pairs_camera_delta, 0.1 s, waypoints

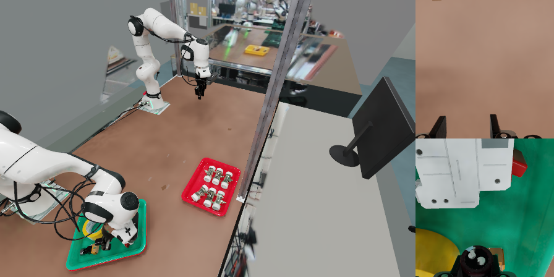R -466 459 805, -54 68 50, 22 68 -70, 29. L -47 -293 1239, -3 71 70, -43 63 -65, 46. Camera 968, 2 -71 -70

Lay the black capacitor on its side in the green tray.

R: position x=+15 y=+18 z=+10 rotation rx=+0.8 ry=-0.5 rz=-0.9 grip=-29 | L: position x=+0 y=+0 z=+0 rotation rx=-0.5 ry=-0.2 rz=+0.3 grip=-1
